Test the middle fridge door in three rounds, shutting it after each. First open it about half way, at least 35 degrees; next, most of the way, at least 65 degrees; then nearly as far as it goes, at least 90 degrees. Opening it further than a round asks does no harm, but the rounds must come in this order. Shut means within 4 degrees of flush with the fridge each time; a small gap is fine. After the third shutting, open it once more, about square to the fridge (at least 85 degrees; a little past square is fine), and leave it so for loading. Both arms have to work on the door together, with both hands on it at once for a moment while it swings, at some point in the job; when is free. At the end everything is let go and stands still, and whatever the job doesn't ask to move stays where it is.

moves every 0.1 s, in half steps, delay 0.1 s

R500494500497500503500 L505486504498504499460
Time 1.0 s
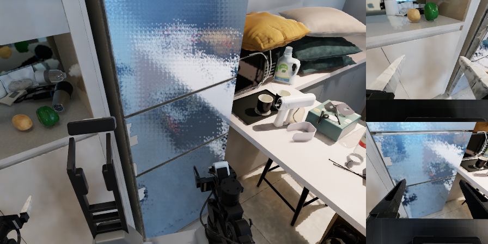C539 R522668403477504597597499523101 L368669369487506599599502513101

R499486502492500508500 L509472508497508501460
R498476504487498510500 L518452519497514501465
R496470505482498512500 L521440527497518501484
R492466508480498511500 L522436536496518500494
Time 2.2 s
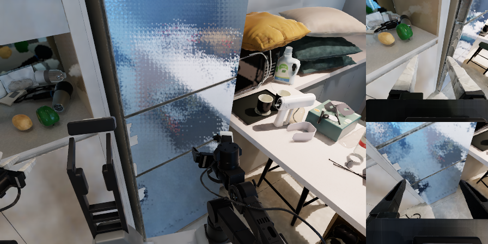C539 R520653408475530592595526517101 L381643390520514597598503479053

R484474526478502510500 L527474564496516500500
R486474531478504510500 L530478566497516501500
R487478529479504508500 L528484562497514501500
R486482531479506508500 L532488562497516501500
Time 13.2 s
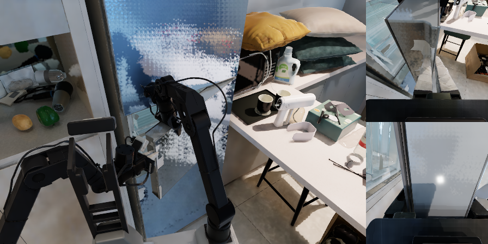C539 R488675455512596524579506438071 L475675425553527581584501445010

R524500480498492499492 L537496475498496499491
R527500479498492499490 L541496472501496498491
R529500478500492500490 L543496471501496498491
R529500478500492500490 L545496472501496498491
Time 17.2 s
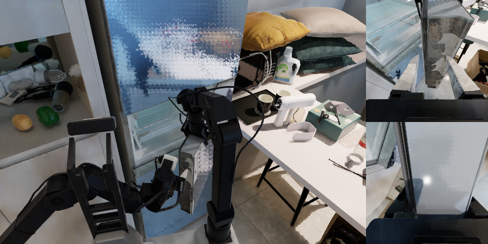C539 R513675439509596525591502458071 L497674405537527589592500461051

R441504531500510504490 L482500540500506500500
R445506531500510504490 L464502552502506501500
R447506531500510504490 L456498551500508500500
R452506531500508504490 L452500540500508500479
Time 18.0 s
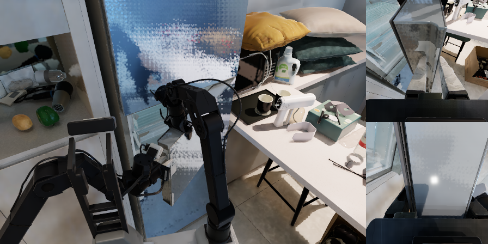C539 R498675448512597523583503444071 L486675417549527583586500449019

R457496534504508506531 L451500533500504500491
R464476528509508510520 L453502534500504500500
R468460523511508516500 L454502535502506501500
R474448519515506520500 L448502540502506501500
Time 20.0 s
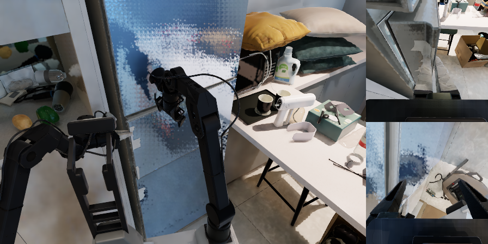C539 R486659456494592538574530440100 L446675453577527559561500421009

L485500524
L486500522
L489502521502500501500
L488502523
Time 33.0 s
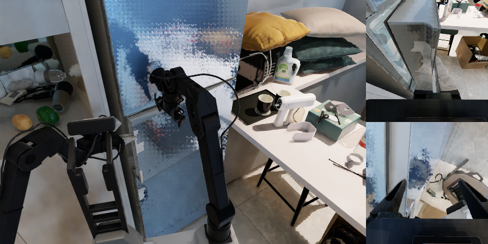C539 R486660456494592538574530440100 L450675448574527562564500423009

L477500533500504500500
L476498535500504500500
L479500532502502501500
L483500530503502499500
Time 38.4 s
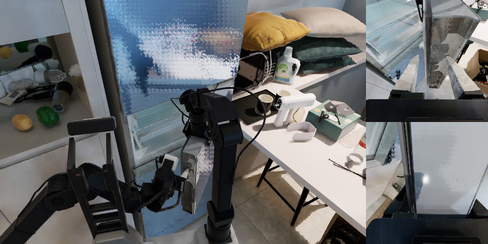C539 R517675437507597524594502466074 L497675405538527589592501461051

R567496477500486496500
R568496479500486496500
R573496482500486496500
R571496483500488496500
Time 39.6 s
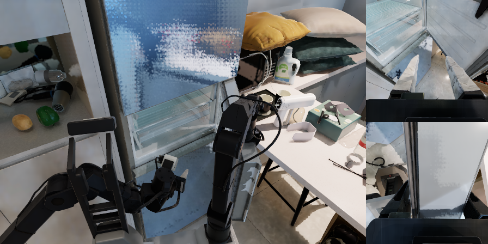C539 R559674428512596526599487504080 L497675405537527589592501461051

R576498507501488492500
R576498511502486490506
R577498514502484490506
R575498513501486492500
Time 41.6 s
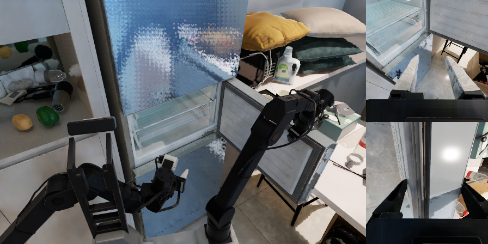C539 R616670445522587545576456548096 L497675405537527589592501461051

R517504507
R516504509501496498500
R516502509
R515502506503496499500
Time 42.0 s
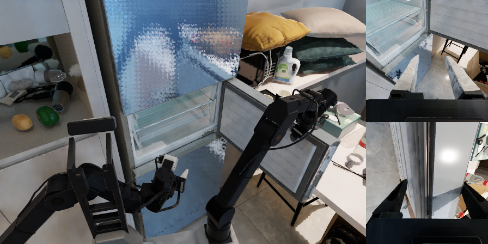C539 R619670447522586546574454550096 L497675405537527589592501461051

R509502504
R504504500
hold
hold
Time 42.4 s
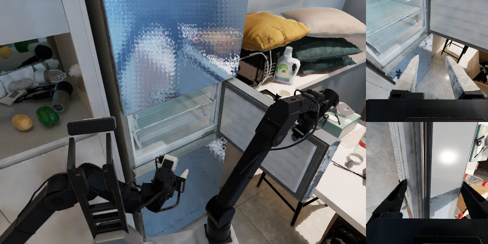C539 R620670447522586547573454550096 L497675405537527589592501461051

R492502494499502502500
R481502488497506503500
R458502475495512507500
R439502465493516510500
R427504462493518512500
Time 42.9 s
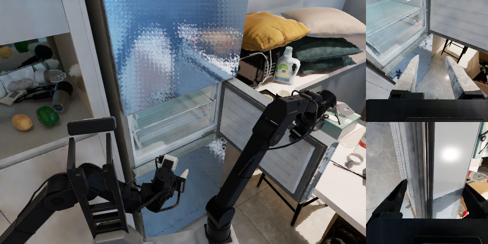C539 R616670444523587544577457546096 L497675405537527589592501461051

R424504465493518512500
R427502468493516510500
R428500471496516509500
R428500475498516510500
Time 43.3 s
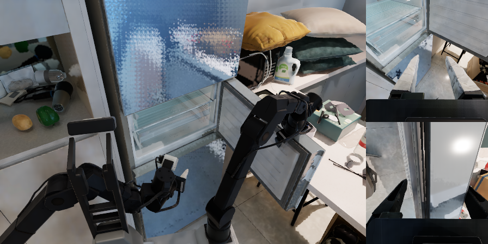C539 R602672437520591536587466536096 L497675405537527589592501461051

R428500475496514509500
R428500480496514509495
R424500480498516510495
R423502482498514510500
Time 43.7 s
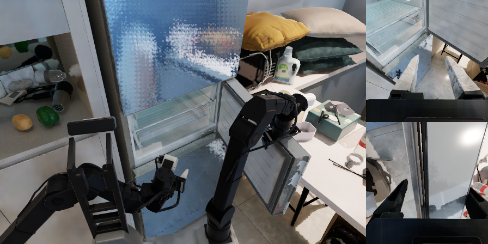C539 R589672433518593532593473525093 L497675405537527589592501461051

R422504484496514509500
R423502486496516509500
R424502489498514510500
R423502491500512511495
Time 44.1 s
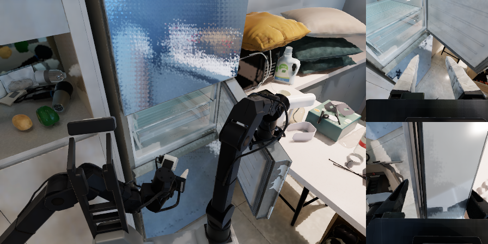C539 R575673430515595528597481512091 L497675405537527589592501461051

R421504492498514510495
R423504493498514510500
R423502497499512508500
R424502500499512508500
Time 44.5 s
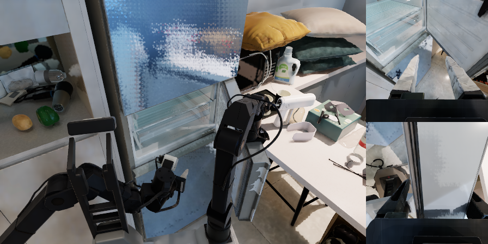C539 R560674429512596526599488499087 L497675405537527589592501461051

R423502501500512509500
R424502504501512507495
R423504506499512506495
R423504506499510508500
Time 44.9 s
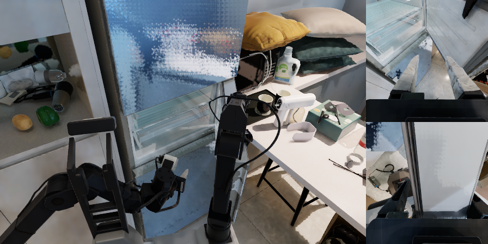C539 R546674430510596525599494486084 L497675405537527589592501461051

R426504509499510508500
R426504514499512506500
R427504518500512504500
R428504521499512506500
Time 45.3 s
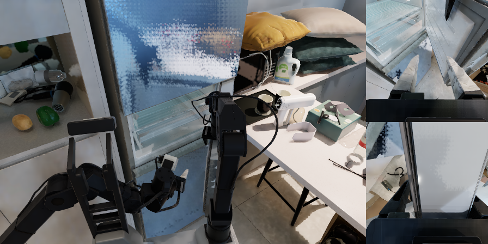C539 R531675432508597525597499474082 L497675405537527589592501461051

R429504524499512506500
R430504526500512504480
R430504526501512503480
R428504530500512504490 L501500503
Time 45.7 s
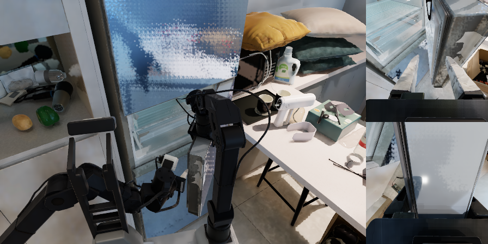C539 R518675437508597525592502462072 L497675405537527589592501461051

R434504530500512504492 L502500505
R438504532500510504492 L494500524500504500500
R443504532500510504492 L485500539501506498500
R445506531500508504490 L464500552500506500500
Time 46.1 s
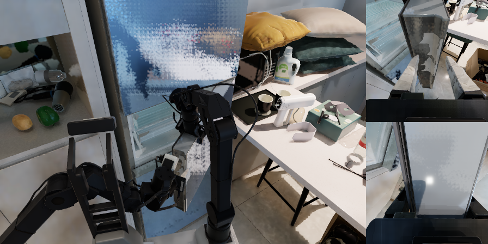C539 R508675441510596524588503453071 L497675407540527588591501459051

R450506530501508503490 L458500547500508500500
R452506531501508503490 L454498537500508500479
R453506532501508503490 L452500529500508500479
R456506531501506503490 L454502526500508500471
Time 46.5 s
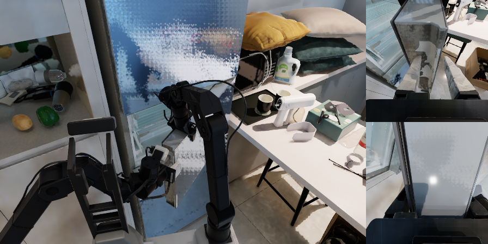C539 R501675446512596524584503446071 L490675415545527585588500453037

R458506532501506503490 L455502528500508500481
R458500532502506505531 L455502528501508503483
R459496534504508506531 L452502531501506503491
R464476528509508510520 L453502532500506500500
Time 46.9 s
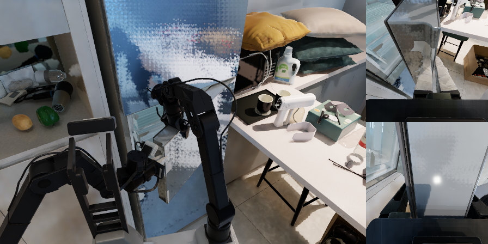C539 R493674451511596524581506441089 L482675420552527581584500446009

R468458523513506516500 L456502531500506500500
R474446519515506520500 L451502538499508502500
R480444515515506520500 L445502541500510500500
R489450506513502516500 L436502551500508500500
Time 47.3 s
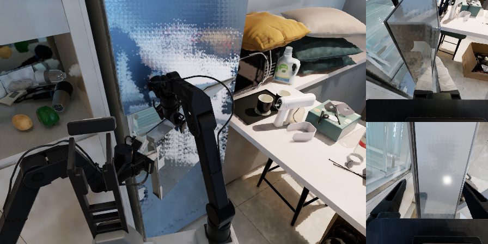C539 R488667456502595532576519438100 L474675425558527577580500439009

R495456502511500514500 L435500555500508500500
R500470500509500510500 L450500546500504500500
R500482500507500505500 L449500548500506500500
R502494501 L447500551500510500500
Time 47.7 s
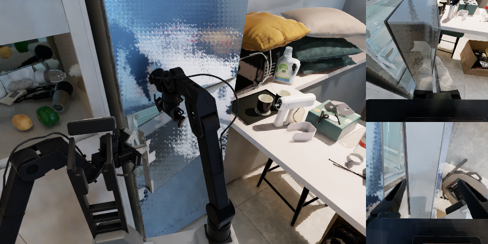C539 R486660456495592538574529439100 L464675433564527572574500433009

L440500559500508500500
L439498565502508501500
L440498568500508500500
L445498566501508498500
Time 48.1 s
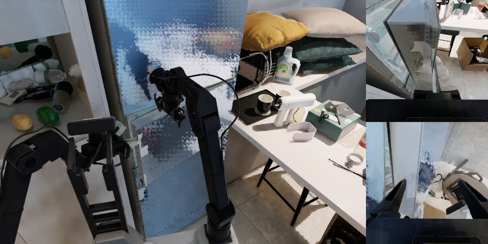C539 R486660456494592538574530440100 L455675442572527564567500425009

L463498545
L471500537500500500500
L477500533500504500500
L476498535502506501500
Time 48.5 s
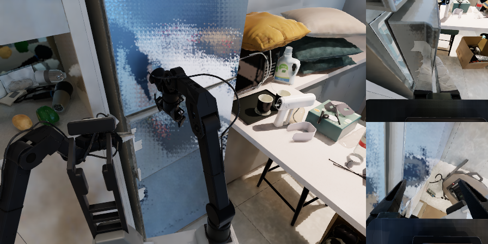C539 R486660456494592538574530440100 L448675450575527561563500422009

L478500532
L484500528500502500500
L486500522
L489500521502500501500
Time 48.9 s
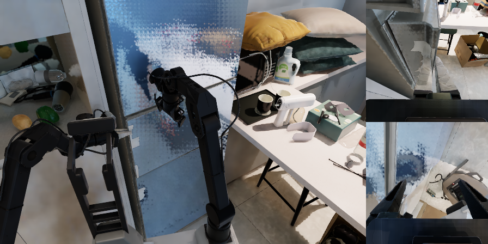C539 R486660456494592538574530440100 L445675455577527557560499420009

L486502522502500501500
L485502524
L484502526500500500500
L492500514
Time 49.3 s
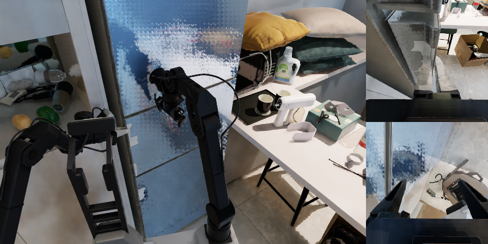C539 R486660456494592538574530440100 L443675457578527556558500419009

L495500511
L494502508
L494502508
L496502509
L496502509
L494502508
L496502509
L496502509
L505502493502492501500
L516502479502488501500
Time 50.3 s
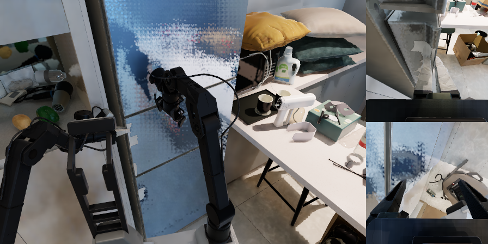C539 R486660456494592538574530440100 L443675458579527555558499418009

L517500475500490500500
L521502472
L522502470
L524502469498506499490
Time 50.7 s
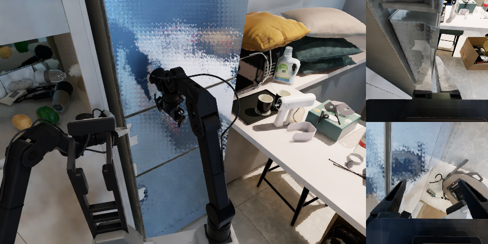C539 R486660456494592538574530440100 L443675457572526564566501425010

L528500466498506499490
L529502464496506498490
L533500460496506498490
L534502458496506500490
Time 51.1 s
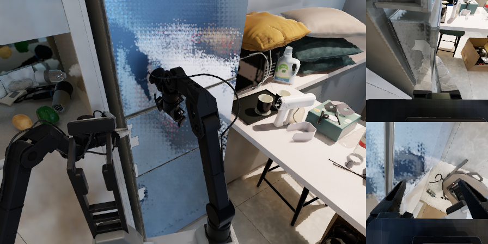C539 R486660456494592538574530440100 L445675455572526565567501426010

L537502455499498502491
L540500452500490500491
L551500444500488500491
L556500441500488500491
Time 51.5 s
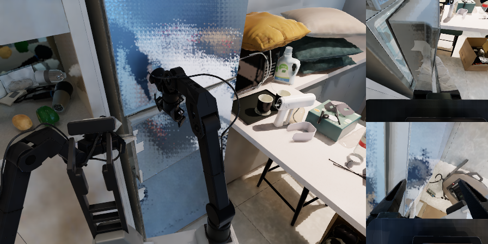C539 R486660456494592538574530440100 L452675446569527567569500428010

L551502448500490500491
R501504498498500499500 L552500451500490500491
R501508498 L557500449500490500491
R500510500497500497500 L554500451500490500491
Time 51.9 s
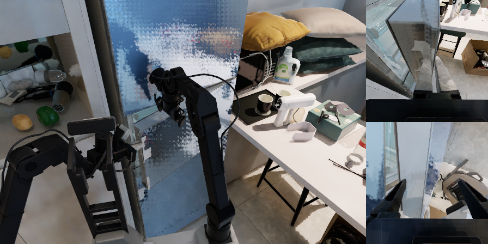C539 R486660456494592538574530440100 L461675436562527573576501435010

R503528497491498490500 L556500452501490498491
R507548494486498483500 L560500452501488498491
R508552492484498482500 L553500458500490500491
R520556480483492479500 L554500462500492500491
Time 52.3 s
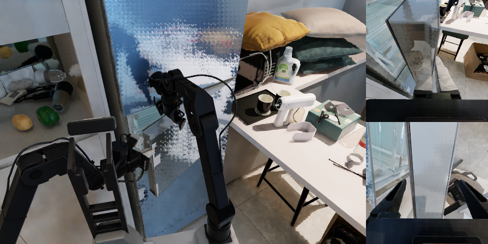C539 R488665456501594533575521438100 L472675427556527579581501442009

R532558470483488479500 L553498464500490500491
R532550472486492483500 L548496469501490498491
R538522473493490491462 L554496467501490498491
R546504470499486497462 L559498465500488500492
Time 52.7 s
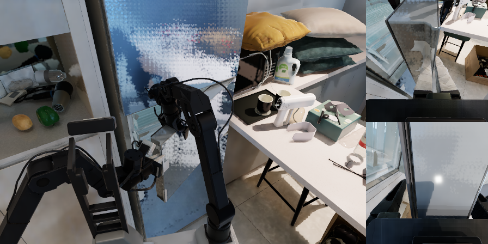C539 R492675451510597524582505443093 L481675420550527583586501448009

R546498470502490501477 L558496466500488500491
R539496476503492503492 L558496466501490498540
R539496476503490503492 L556496466501490498540
R541496476501490503504 L548498455500492500534
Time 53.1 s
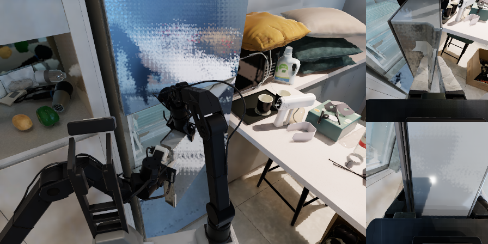C539 R501676445510597524587503451071 L491675414541526587591500458028

R543496477501490503500 L540498443500494500514
R553494473502486501500 L523498458
R566494468501486498500 L510498476
R567494466499488497500 L500498489
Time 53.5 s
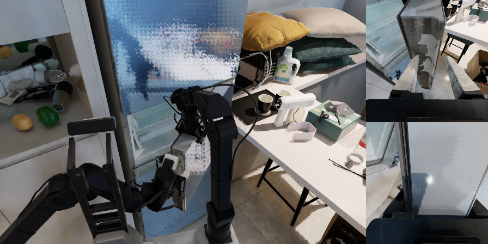C539 R510676441507597525592504461074 L497674406537526589592500461051

R568494469500488496500 L498500495
R570494474500486496500 L500502496
R569494476500486496500
R571494476500488496500
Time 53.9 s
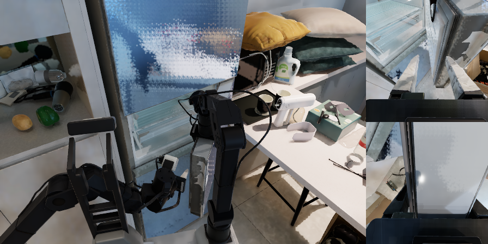C539 R524675435507597524596499473074 L497675405537527589592501462051

R572496479500486496500
R574496480501488494500
R574494484501488494500
R575494487501486494500
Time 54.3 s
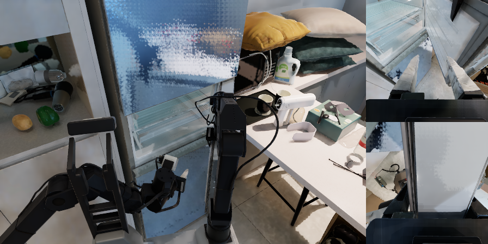C539 R538675431508597524599495486074 L497675405537527589592501462051

R575494489501488492500
R578494492501490492507
R579494495501488492507
R578496497500488491500
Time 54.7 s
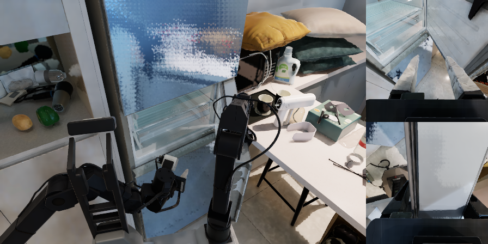C539 R552674429510596525599490499079 L497675405537527589592501462051

R576498500500488491500
R576496505501486492500
R577496507501488492500
R578496510502488490505
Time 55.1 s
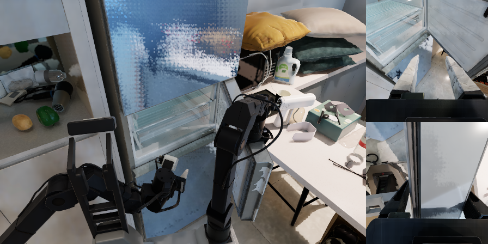C539 R567673429513596527598484512081 L497675405537527589592501462051

R580496513502486490505
R575498513502486490500
R576498516504486491500
R576496520504484491500
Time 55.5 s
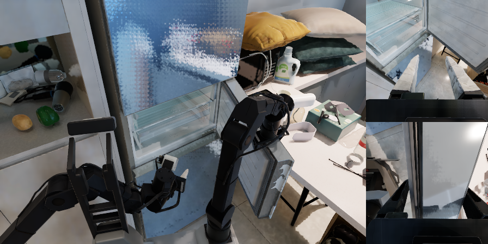C539 R581672431516594530594476523086 L497675405537527589592501461051

R578496521504484491500
R577496525505484489506
R577498525505486489506
R574498526504484491500
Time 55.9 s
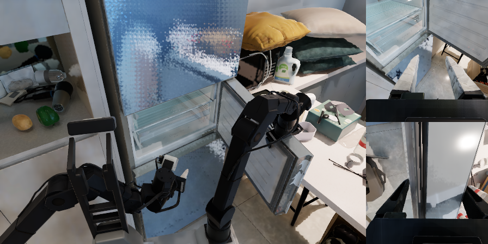C539 R595671435519592535588468535090 L497675405537527589592501461051

R567500527504486491500
R557500525503488493500
R546500520502490494500
R528500510
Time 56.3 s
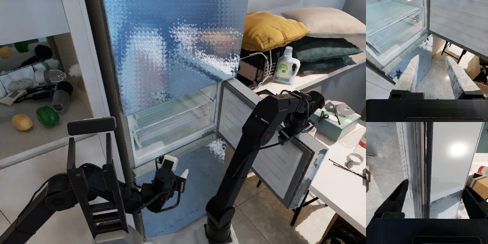C539 R607670440521589540582461543092 L497675405537527589592501461051

R518502508501496498500
R518502508501494498500
R520502509503494499500
R520502509
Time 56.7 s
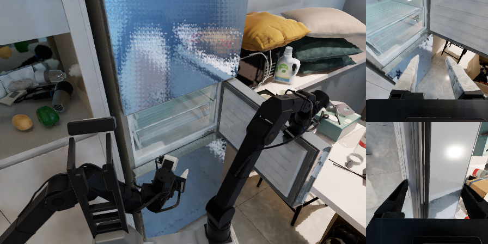C539 R611670442521588542579459545092 L497675405537527589592501461051

R518500508501498498500
R517500507502496496500
R515500506
R515500506501496498500
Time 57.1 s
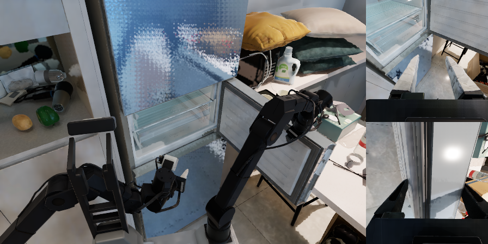C539 R614670444522587543577457547092 L497675405537527589592501461051

R509500504
R506500501
hold
hold
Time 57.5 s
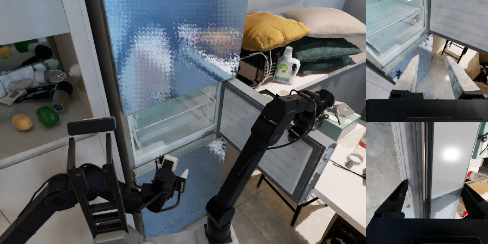C539 R616670445522587544576456548092 L497675405537527589592501461051

hold
hold
R499496497500500500509
R499490497500500500509
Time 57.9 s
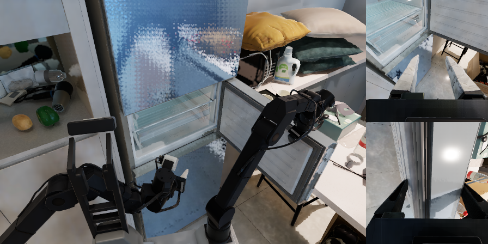C539 R616670444522587544576457548094 L497675405537527589592501461051

R501474494500500500505
R502460490
R498446480503500497500
R492436473505500493500
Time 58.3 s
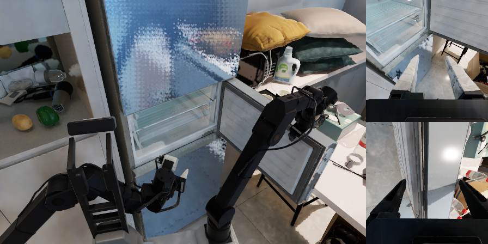C539 R616665443521587544576457548100 L497675405537527589592501461051

R488430468507502490500
R485424469508500486500
R484432471508500486500
R487442475508502486500
